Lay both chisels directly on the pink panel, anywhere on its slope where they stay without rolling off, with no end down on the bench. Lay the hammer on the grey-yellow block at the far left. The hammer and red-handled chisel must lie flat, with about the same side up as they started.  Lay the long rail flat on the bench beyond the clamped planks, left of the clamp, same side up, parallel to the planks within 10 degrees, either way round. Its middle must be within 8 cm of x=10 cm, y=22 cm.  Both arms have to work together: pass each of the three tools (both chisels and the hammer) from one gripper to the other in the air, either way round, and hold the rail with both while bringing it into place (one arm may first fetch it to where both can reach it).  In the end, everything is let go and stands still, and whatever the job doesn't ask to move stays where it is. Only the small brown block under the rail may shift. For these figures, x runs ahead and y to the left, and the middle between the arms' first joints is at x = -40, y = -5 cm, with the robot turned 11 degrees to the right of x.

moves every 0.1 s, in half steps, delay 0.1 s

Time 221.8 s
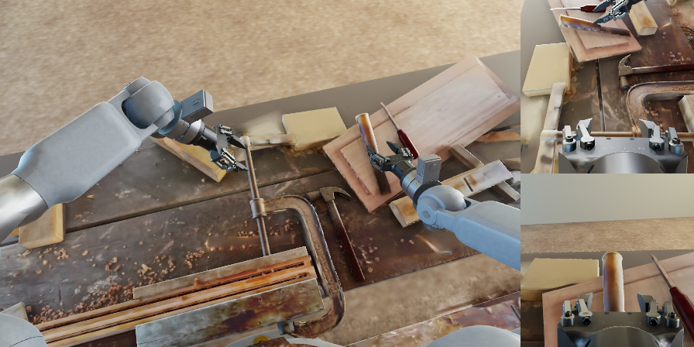C562 R592714386479547586597502523064e645621263 L497689358558581508514500401065e407606277

R474492430490500497500
R471500435490500499500
R467504437490498499500
R469510431490500497500
R466512428488500496500
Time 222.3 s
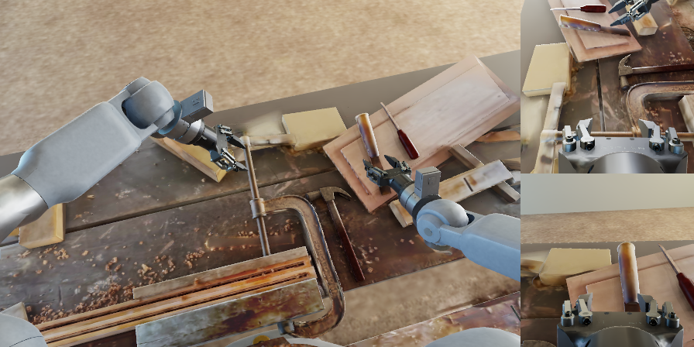C562 R586712370480553582597501522064e647614258 L497689358558581508514500401065e407606277

R462512426488498498500
R464508428488498498500
R466512428488500498500
R466510430490500497500
R466512426488498496500
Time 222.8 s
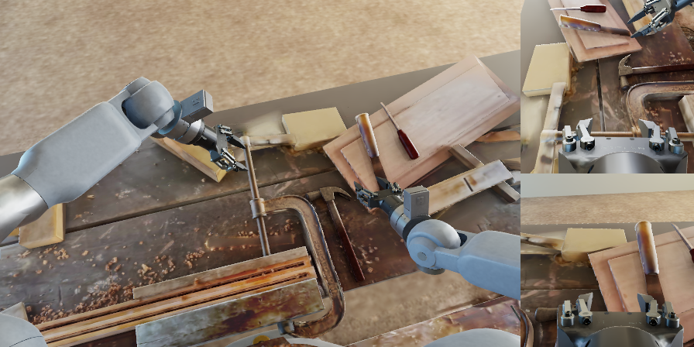C562 R578714353482561577597501522064e647611256 L497689358558581508514500401065e407606277

R464512426488498498500
R466516430488500498490
R465522432488500496490
R464522438490498497492
R475514460494498499500
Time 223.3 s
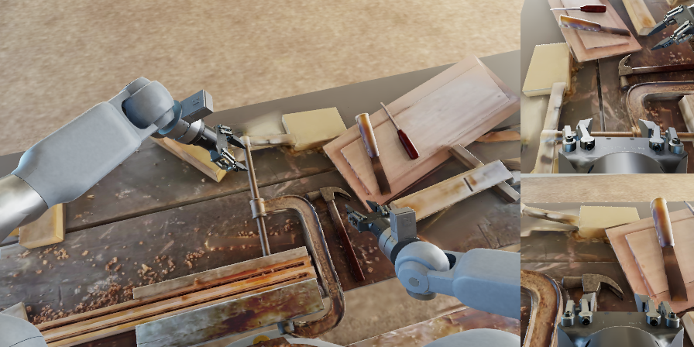C562 R570718338484568572597500523055e647611257 L497689358558581508514500401065e407606277

R482518469494500499500
R484522473494500499500
R480524471492500499500
R487518476
R489514480
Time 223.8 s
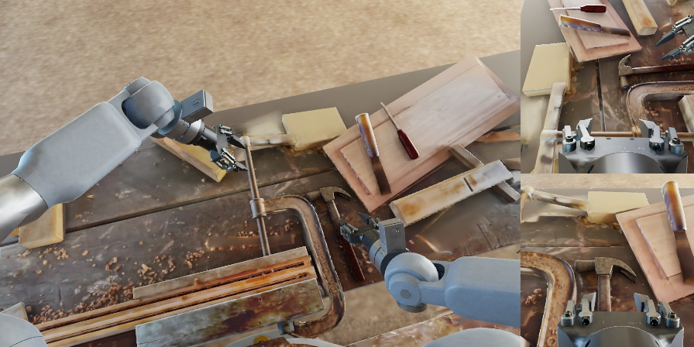C562 R566722332485571569598499522055e647615259 L497689358558581508514500401065e407606277

R492514483496498499500
R492512485
R494510487
R494510487496500499500
R494512489
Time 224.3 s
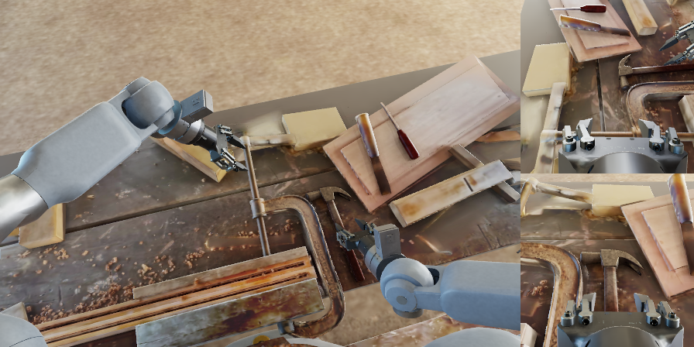C562 R564724329485572567597499523055e646618260 L497689358558581508514500401065e407606277

R493510491
R497506493
R503504496
R502502498
hold
R502502498
R502502498
R502502498
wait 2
R500508500
R499514504
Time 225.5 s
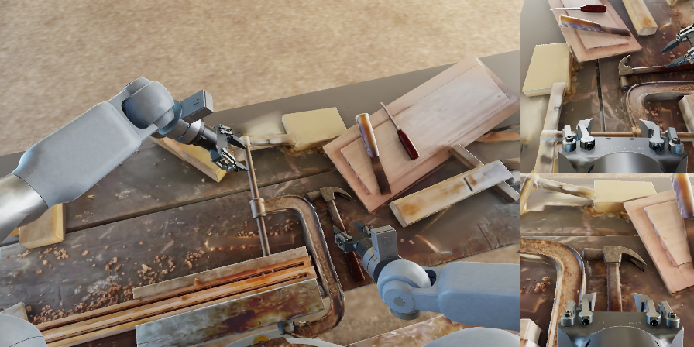C562 R563726328485573567597500523055e646619261 L497689358558581508514500401065e407606277

R495538518498496500500
R492558529500492500500
R499542524
R502532514
R496532516500496500500
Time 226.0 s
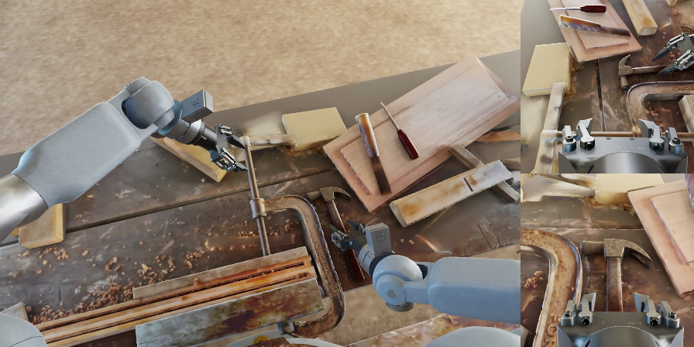C562 R563735332483573566597499526055e644625264 L497689358558581508514500401065e407606277

R496526512
R501514508
R498504502500500500460
R496502499500500502460
R498500500500500502460
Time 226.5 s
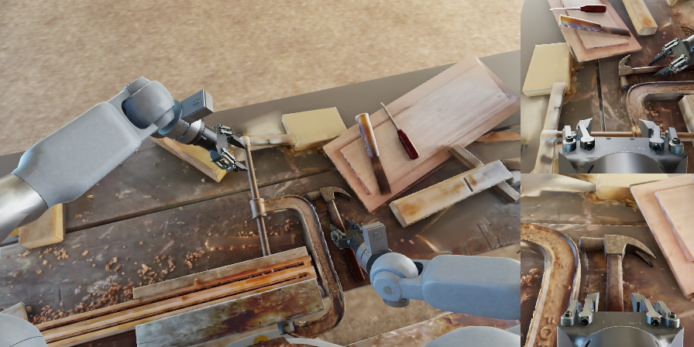C562 R562739334481573566596500527036e644628265 L497689358558581508514500401065e407606277

R500500500500500500474
R498500500500500500477
R498500500500500500477
R498500500500500500477
R498494500 L500500500500500500486
R498486500 L500500500500500500486
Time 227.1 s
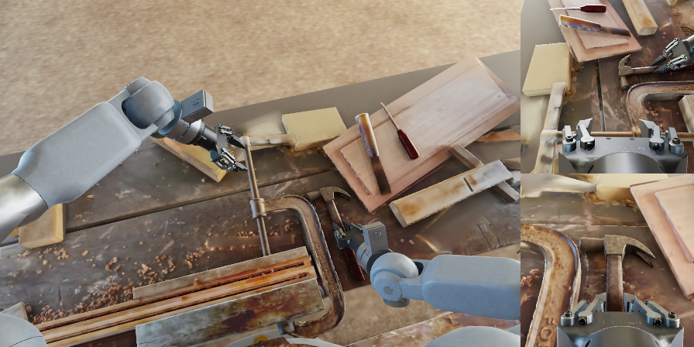C562 R562738334481573566596500527024e644626264 L497689358558581508514500401062e407606277

R498466500500496500490 L500500500500500498490
R497446504 Le502490500
R492424513504490503490 Le500490500
R486412516506486503490 L498502502
R483416518506482503490 L502500500500500498500
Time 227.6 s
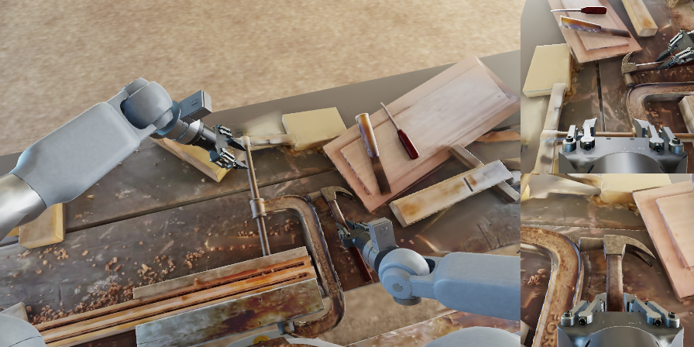C562 R563730332479575563595499532024e646620261 L497688358559580508514500401053e407605277

R475422519504480503490
R470430524504476503490 L498500500501498496500
R463436529506474503490
R457446532506470503490 L502500498501500494500
R454452538506466503490 L506498499501502494500
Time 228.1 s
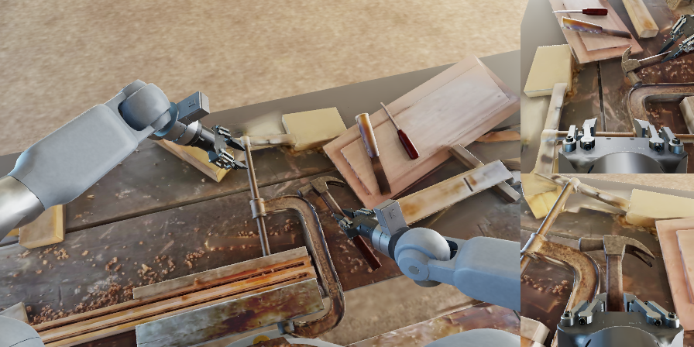C562 R557717334466575556586501551024e647611256 L497689358560579509514501401053e406606276

R449460543508464501490
R445464549508464501490 L502496502501500496500
R437468546506462503490 L502496502501498494500
R441468548506460503490 L500496502501498494500
R440470550506460503490 L502498500501500494500
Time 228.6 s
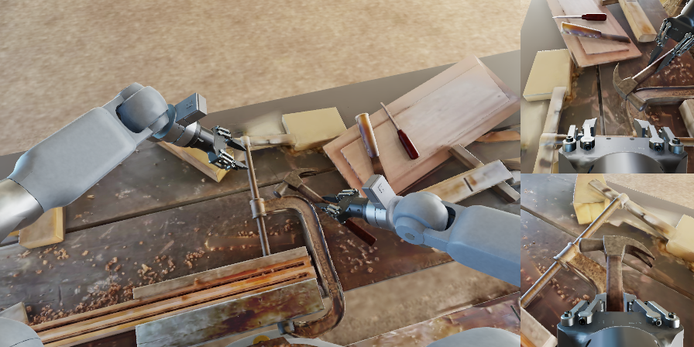C562 R542712341446575539560501580024e646618261 L497689358563577510515501401053e405607276

R440468550504462503490 L506496501
R440468550504462503490e473564551 L502498500501500494500
R438466550506462503490e466564554 L502496502
R439470548505464505490
R439472544503462505490 L504496501501500496500
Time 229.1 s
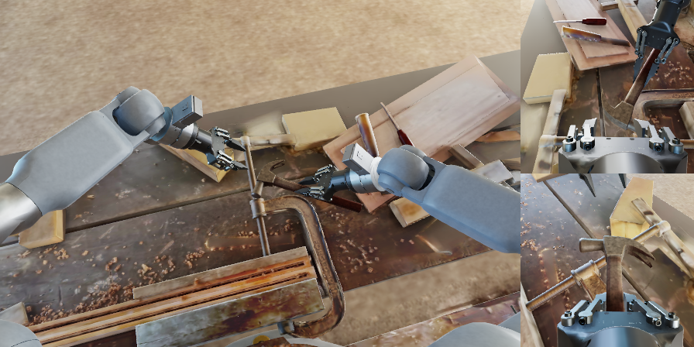C562 R528708349436575517527501596024e638631274 L497689358565575510514501401053e404609275

R443468546503464505490 L504494501
R450472541504470503490 L500496502
R461476535504478503490 L502496502501498496500
R468478528502480502490 L502496502
R473478522502482502490
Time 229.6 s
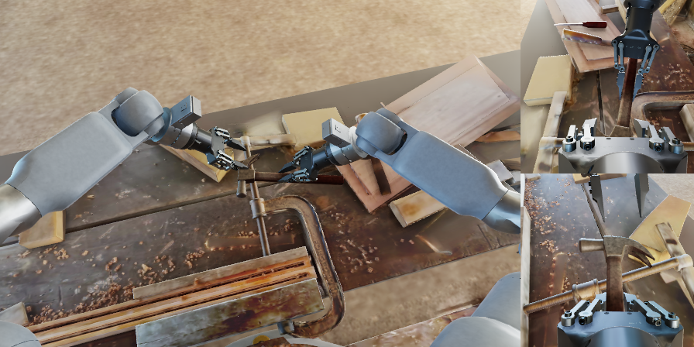C562 R517706356433574500501502600024e628637288 L497689359567574511515501401053e404609275

R475478523504486503490 L504496499
R477480519504490503490 L504496499
R480482513501492504490
R482482512501490504490
R488484510504494503490
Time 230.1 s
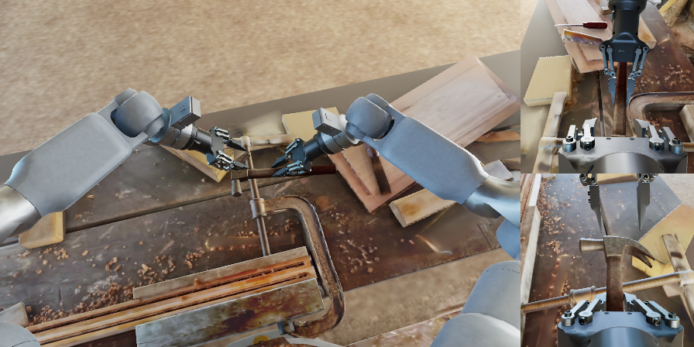C562 R513705358433574493491502600024e622639295 L497688358567573511515501401053e403609275

R486482512504496503490
R484482510502492502490
R480480509502492502490
R486482510
R493484507
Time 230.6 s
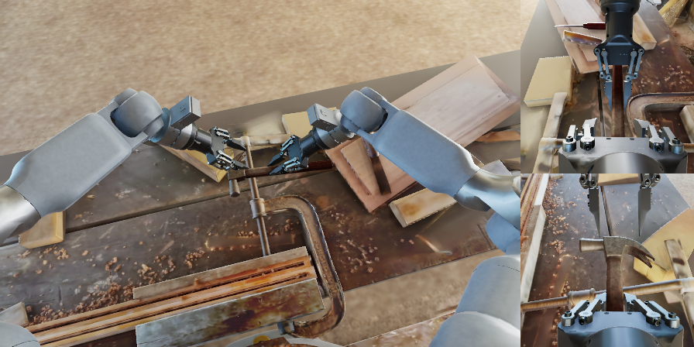C562 R512704359434574491488501599024e619639297 L497688358567573511515501401053e403610275

R493486505
R493484505
R493488503
R493488503
R493488503
R493488503
R493488503
R493488503
R495490503
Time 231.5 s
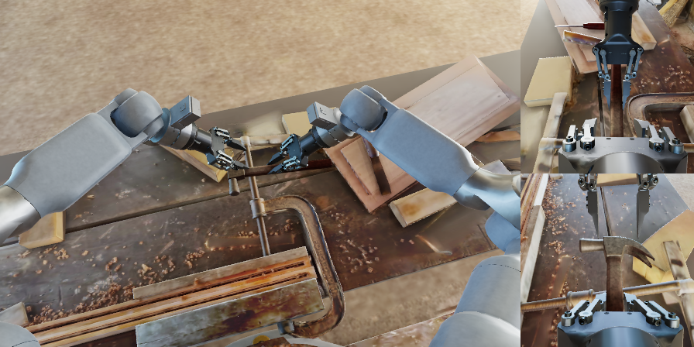C562 R511703360434574491487501599024e619639298 L497688358567573511515501401053e403610275

R496492501
R498496500
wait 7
L502506500
L506512501
L522536503498502498500
L534558505
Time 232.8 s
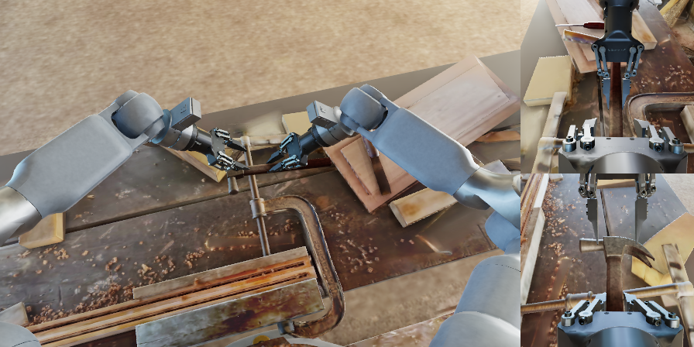C562 R511702360433574491487500599024e619638298 L498690359568573511515501401053e404611275

L522546503
L512536504
L513538508
L514538500
L507526497
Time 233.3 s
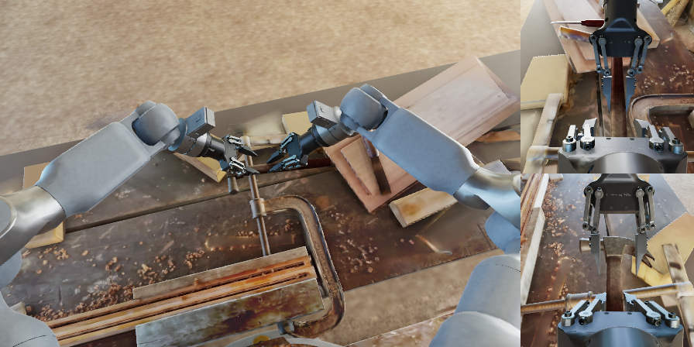C562 R511702360433574491487500599024e619638298 L505700359569572509514500401053e408616279

L498512502500502502460
L498510500500502502460
L496510499500500502460e500510500
L494510501500500502476
R499498496 L492510501500498502487
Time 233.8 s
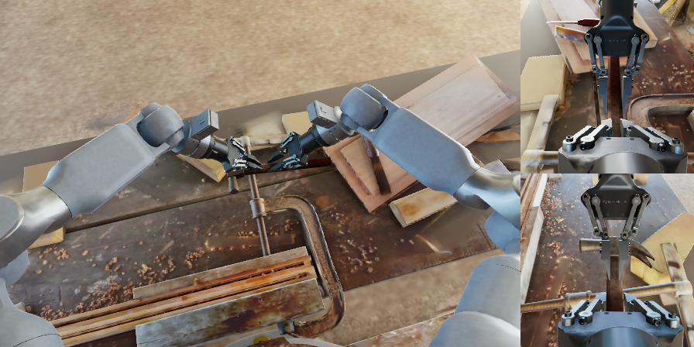C562 R511702360433574491487500599024e619638298 L506700359569571509513500401000e409618279

L490510503
L492510501
L494510501
L494510501
L494510501
R498500500500500500530 L494510499
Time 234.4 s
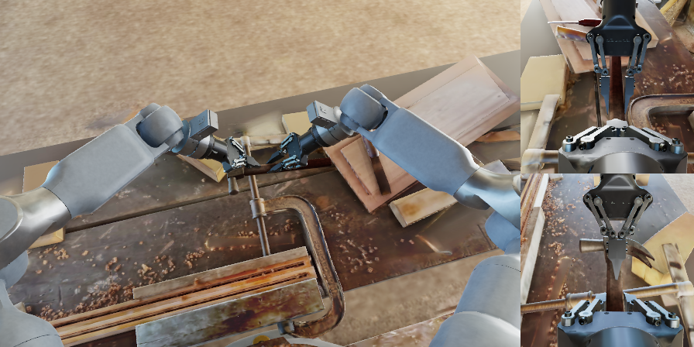C562 R511702360433574491487500599024e619638298 L506700359569571509513500401000e409618279

R498500500500500500530 L494510499
R504504503500500500527 L496508499
R510520499499500496510 L496504499
R512524500 L496504499
R510524499 L496504499
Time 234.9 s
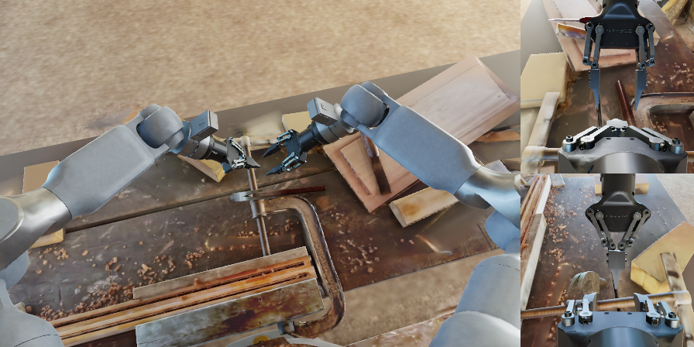C562 R509699360431572491486499599052e619638298 L505701360569572510514500401000e409619279

R510524499 L496504499
R510524499 L498504500
R516516500499506496500 L492504497
R516500500498508498500 L488502496
R526476502500516498500 L474502496
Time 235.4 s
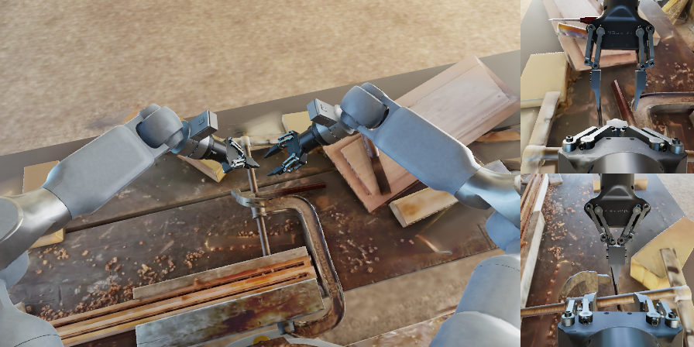C562 R511700360432573492489500599052e621637296 L504701360569572510514500401000e408618278

R531458507500524498500 L465504493
R540460502500526500540 L452504493500498502500
R542468500500524500540 L451502493500496502500
R557484498500530498538 L441500491500490502500
R565488499502534500519 L431502488500486502500
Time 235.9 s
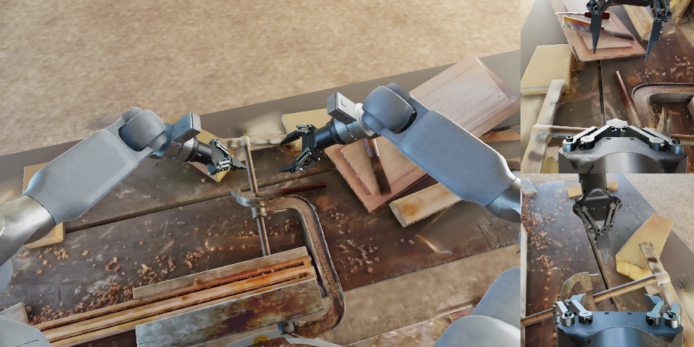C562 R519691362432573507510500600087e629633288 L495701359568572512517500402000e403618274

R551500493502522500507 L449504491500490500500e465508465
R549510495500522500500 L453502489500488500500e465512463
R559512498500530500500 L445500490500484498500
R559516496500526498500 L447498492500484500500
R555514494502524500500 L451500493500484500500
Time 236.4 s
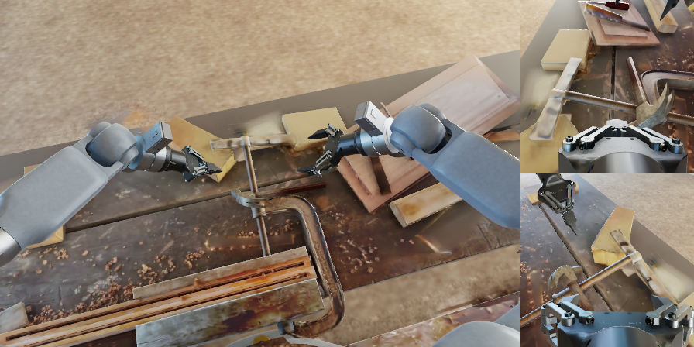C562 R535690362435571526537499593099e640627273 L476703357565573522533500405000e392619263

R563514497502528502500 L447498490500482498500
R559514496500524498500 L445498492500484500500
R555514494500524498500 L449498491500484500500
R561512497500530500500 L445498492500482498500e473514450
R559516494500524500500 L446498494500484498500e476514454
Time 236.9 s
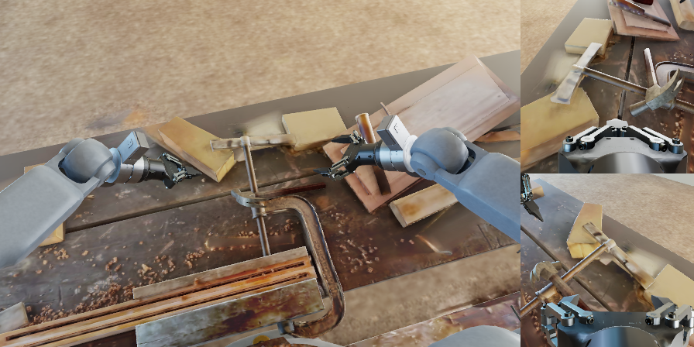C562 R549691363442569543559498581099e645618262 L462703356560573532547500412000e385619252

R556518492500524500500 L449500493500484500500
R567518496500530500500 L445498492502482500500
R557516494500524500500 L446498494500484500500
R556516492500524500500 L449500493500484498500
R565516495500530500500 L442496494500480498500
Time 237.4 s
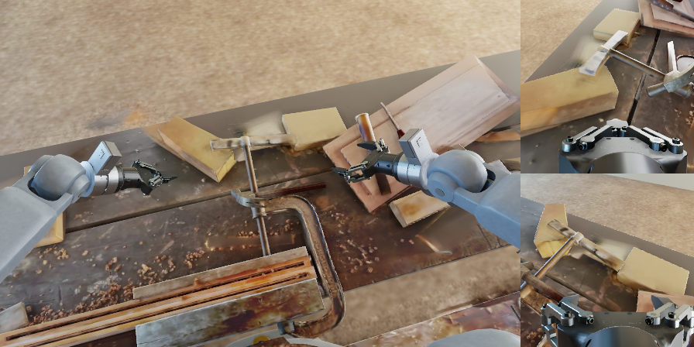C562 R562692363452567557575498566099e648608254 L448704354555573541560500420000e380620241

R558516492498524500500 L444500494500482500500
R555516494498524500500 L450498495500484500500
R567516497500530500500 L444498494500482498500
R557516494500526500500 L444500494500484500500
R558516492500524500500 L446500494502484500500e491508462
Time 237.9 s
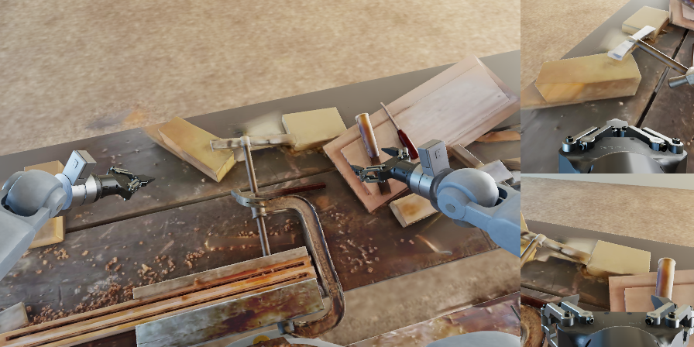C562 R577694363466566567589499545099e648602249 L431705353547573549573500432000e377620232

R566514493500530500500 L442496496502480498500e492508460
R560514492500526498500 L444500494500482498500
R553514494500524498500 L448500495500484500500
R565514495500530498500 L440498495500480500500
R557514494500524498500 L444498494500482500500
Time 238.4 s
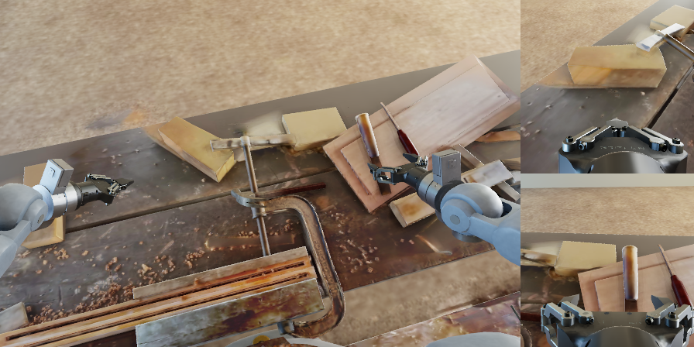C562 R591696364484564575598499521099e648599247 L416706351537573557584500445000e375621224

R555514494500524498500 L446498494500484500500
R567514496500530498500 L440498495502482498500
R557512494500524498500e497490506 L444500496502482500500
R557512494500524498500e497492508 L440502495500482500500
R567512496500530498500 L438498497500480498500
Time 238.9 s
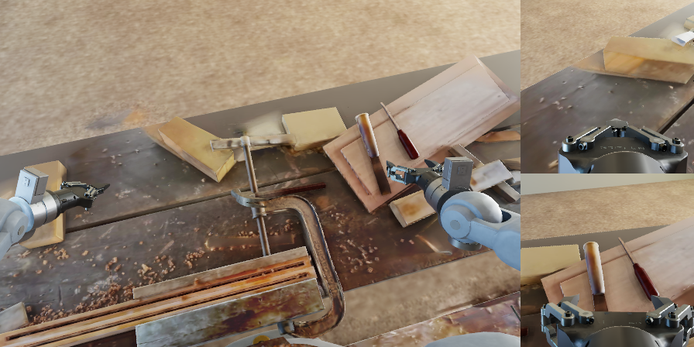C562 R605698363501563578600499499099e648598247 L402706350529573562591500458000e374621217

R555510496500526498500 L440498497500482500500
R555512498502524498500 L440500495500482500500
R565514497502530498500 L434498497502480500500
R559514496500526498500 L438500495502482500500
R555512498500524498500 L440500495500482500500
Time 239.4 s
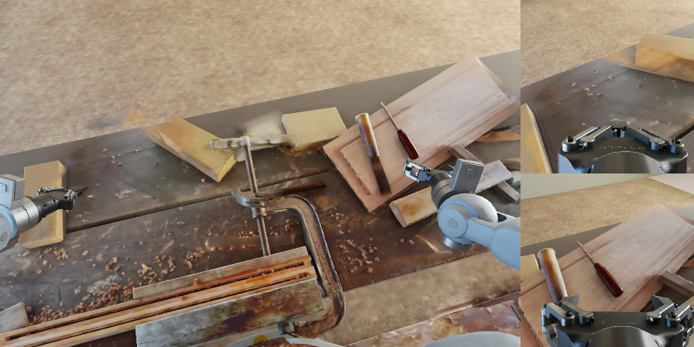C562 R619700363521561576597499475099e648600249 L386707348517573566597500475000e374620213

R567510497502530498500 L434498497500480500500
R557510498502526498500 L438498497500482500500
R557510498500526498500 L438500495502482500500
R567510497500530498500 L434498497502480500500
R556506502502524498500 L438500495500482500500
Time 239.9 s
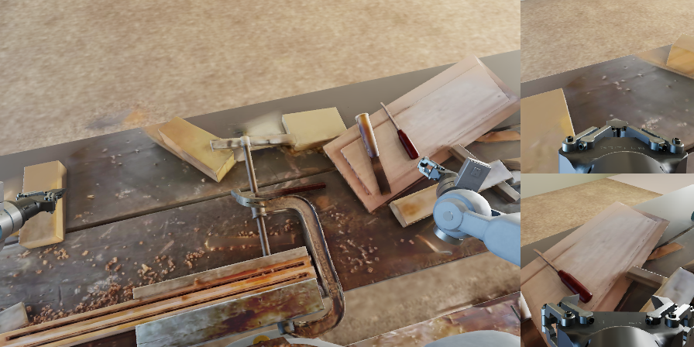C562 R634702363540560569587499451099e648604252 L371708347506573568600500491000e374620211

R558506502503526496500 L440502497500482500500
R569508500503532496500 L434508497500478500500
R555508500502524498500 L446508496500484500500
R558508502502526498500 L448516499502484500500
R569512500502532498500 L441524502502478500500
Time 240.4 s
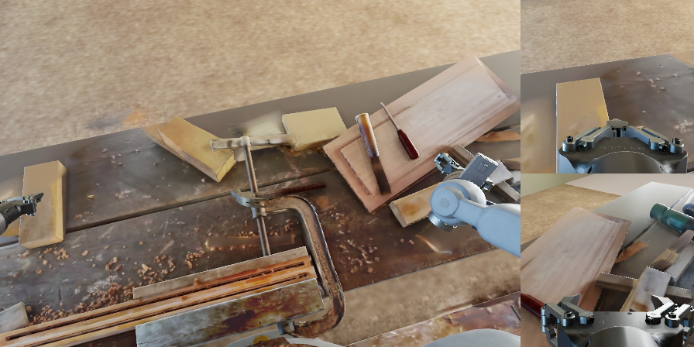C562 R648703363555558560574499432099e647611256 L356710345495573568600500507000e374621211

R554510504502524498500 L456524498500482500500
R556516504503526496500 L465528501500486500500
R560522505503530496500 L465536503502486500500
R552520503500524498500 L471532502500488500500
R546518505500522498500 L482526499500494500500
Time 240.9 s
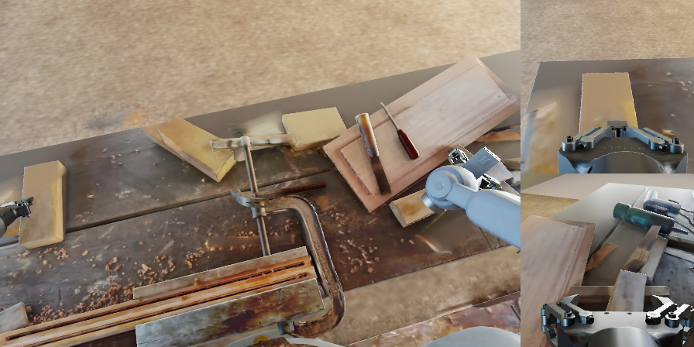C562 R659707364568556547557500418099e646618261 L347717345486573567598500520000e374623214

R540518506502520498500 L492520501
R532520505500516498500 L496522499500498500500
R530514502501514496500e492534511 L498520500
R524512503500512498500e493532509 L502516500
R521516497498510498500 L500514498
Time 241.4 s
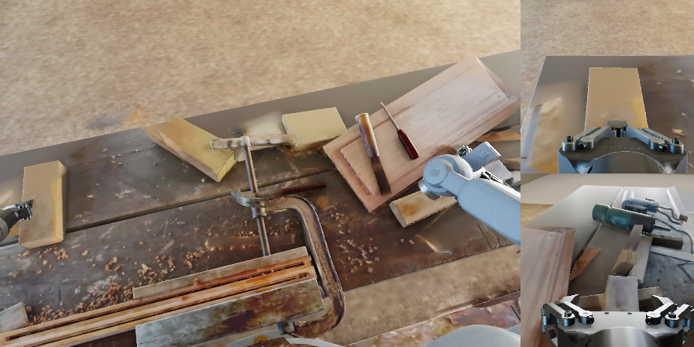C562 R667711366575555537544501410099e643626266 L344721345484573567597500523000e375625216

R517508496498506498500 L500510498
R512508498498504498500 L502510500
R514506500500506498500 L502508500
R514508500500506498500 L504510501
R514508500500506498500 L502510500
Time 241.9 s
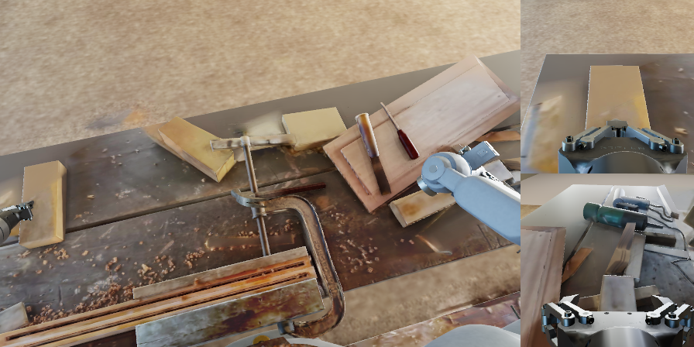C562 R669714366577555533540500408099e642630267 L344723345484573567597500523000e375625216

R512504500 L504508501
R506502501 L502506498
R504498499 L502506498
R502500498 L502506498
L502504500
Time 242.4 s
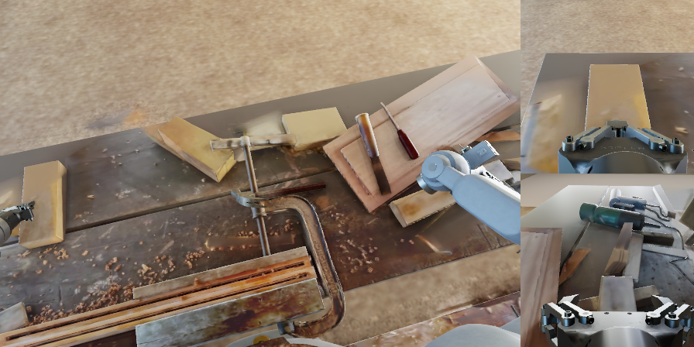C562 R671714366578555532538500407099e642631268 L344723345484573567597500523000e375626216

R504500499 L502504500
L504504501
L504504501
L504504501
L504504501
L504504501
L504504501
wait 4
R494492499498496500460 L502494498500500500540
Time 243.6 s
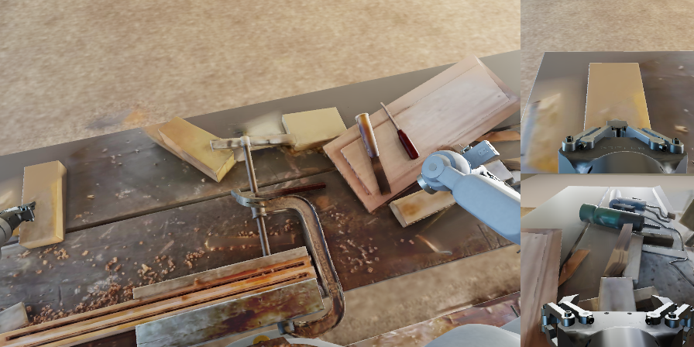C562 R671714366578554532538500407099e642629267 L344724345484573567597500523000e375625216

R490484499498490500460 L505490497502500502540
R480464499498476502460 L513478492503504505540
R470454498496466501466 L520470487503506507527
R458450498496462499479 L529464484505508509515
R448458497496460501488 L538462485505510509507
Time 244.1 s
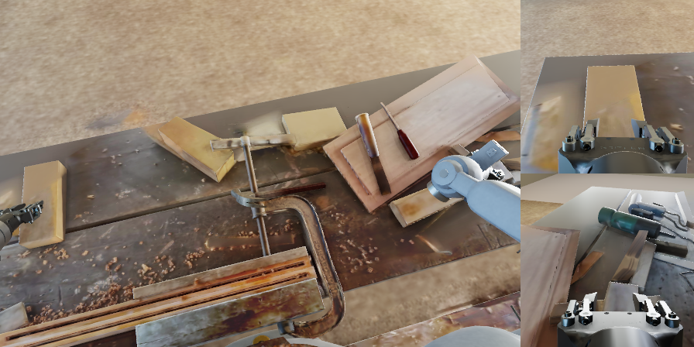C562 R666705366569555546557498418041e646619261 L347719342483571569598504520052e374623211

R442464494494460501500 L543464484505512511500
R443468492494460499500 L544464486506512511500
R432478492496460497500 L549470485506512511500
R433482490496462497500 L549472485506514511500
R424490491494462499500 L552474487506514511500
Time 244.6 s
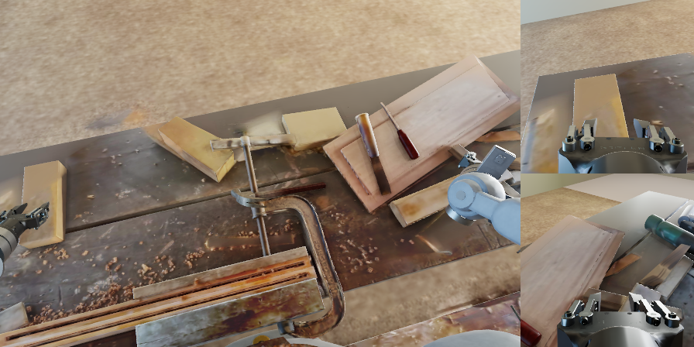C562 R651698365550557565582494443039e648603252 L357711339483565574599514510053e374620202

R426490491494462497500 L552476487506512513500
R424494491494462497500 L558482488506514513500
R425494489496462497500 L558486488506514511500
R425494489496462497500e491456493 L557488484506514511500
R425496487494464497500e490458497 L557488484506514513500
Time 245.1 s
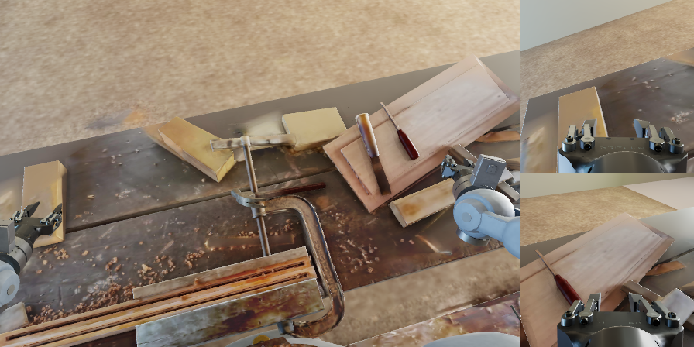C562 R632696364527558577596490474039e647594248 L370706336485558580597525500053e375618197

R424492491494462497500 L559488484506514513500
R424490493496462497500 L559488486506514513500
R428490494496464497500 L557488486506512513500
R426492491496464497500 L557488484506512513500
R426490493498462498500 L559488484506514511500
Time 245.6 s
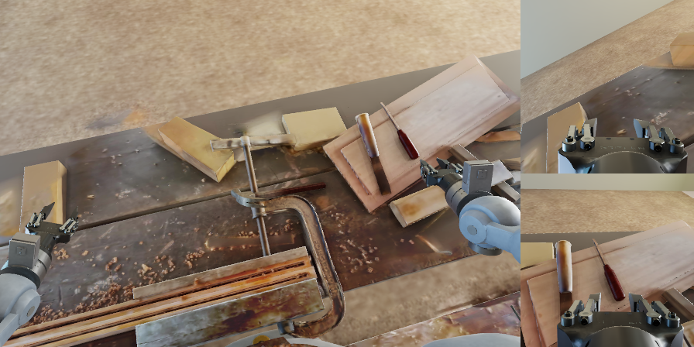C562 R614695362502561579599487508039e645587247 L383702333487551585592537492053e375617193

R426492493496462497500 L557488484506514511500
R428494494497464495500 L555488486506514513500
R428494494499466496500 L557486486504514513500
R426498491498466498500 L557486486506512513500
R424500493498464498500 L557486484506512513500
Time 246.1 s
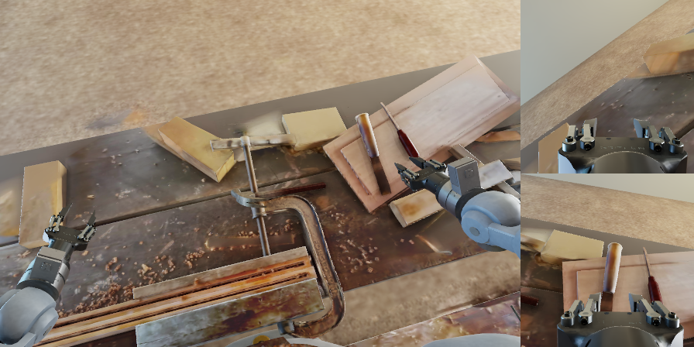C562 R595694360478564574591485540039e645586247 L396698331491545589586549484053e376616191

R426500495500464498500e499508518 L559490482505514511500
R428500496501466496500e501512520 L555486486506514513500
R428506494501466496500 L553486485506512513500
R426506493500466498500 L555488484506512513500
R428506496501468496500 L557486484506514513500
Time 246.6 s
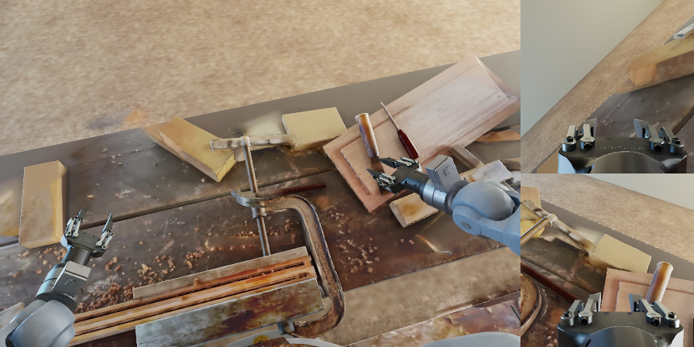C562 R576695358458565564573482566039e645591251 L410694328497539592577560477053e376616190

R428504498503468496500 L557488484506514513500
R426504495502466498500 L555486486506512511500
R430506496500466498500 L555488486506512511500
R430504498501468496500 L559488486506514513500
R428502498503468496500 L557488486506514513500
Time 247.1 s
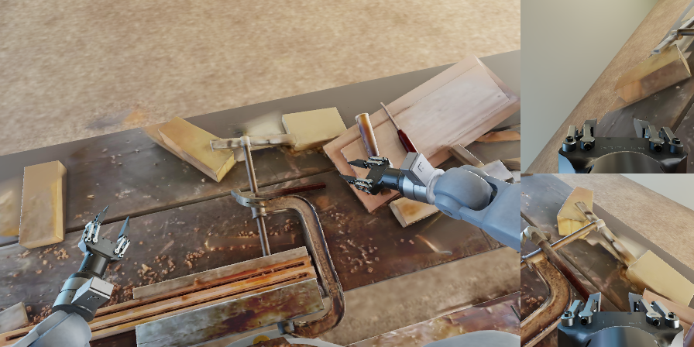C562 R560698356445566550551479583039e647603255 L421691325503534594567569473053e376616191

R426500497502468498500 L557486486506514513500
R428500498502468498500 L557486486506512513500
R429502500502468498500 L559486486506512511500
R431506500502468498500 L559486486506514511500
R435512501502468498500e469600536 L557486486506514513500
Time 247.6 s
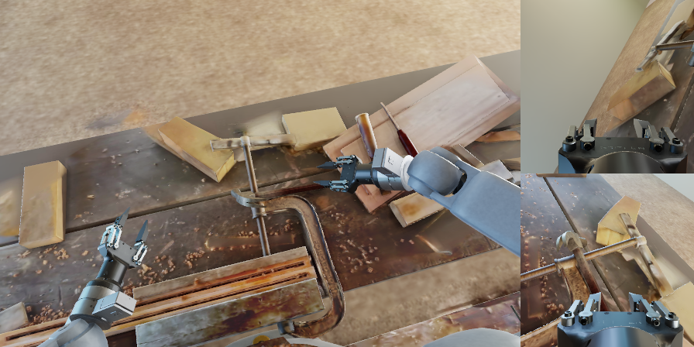C562 R541700354435568532523477595039e645626262 L435688322510529595555578471053e375618193

R438518497502468498500e462592537 L555486486506514513500e500514500
R442526498502470498500 L557484486506514511500e500516500
R448528497502472498500 L550482489506512511500
R468518497502484500500 L535486493505508507500
R476518499502488500500 L527486498503506505500
